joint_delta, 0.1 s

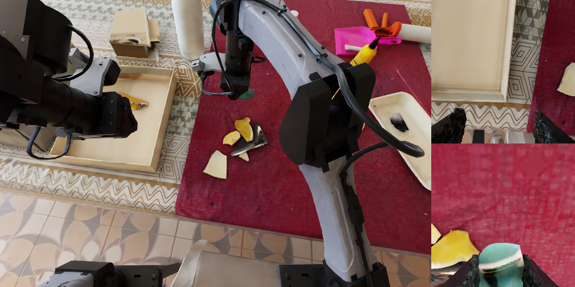R joints 22 145 144 -88 0 -60, 448 -39 78, 1 2 -100, 99 -14 1, 33. L joints -3 75 72 -67 9 -4, 280 190 186, 32 -17 -93, -5 -99 16, 53. Camera 61 10 552, 44 0 -90, -1 -100 0

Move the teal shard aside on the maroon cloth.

R474578592484501500496 L500500500500500500501
